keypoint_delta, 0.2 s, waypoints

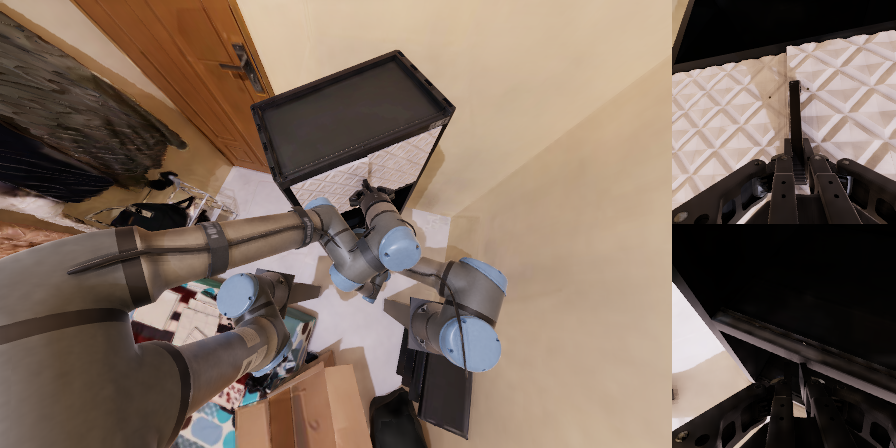R -40 1295 252, -51 73 46, 69 2 72, 11. L 46 536 306, -13 60 79, -99 0 -16, 12. Camera 1598, -9 94 33, 100 10 0

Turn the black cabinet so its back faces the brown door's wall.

R488500503507500509502500502 L491499504518506499493505494
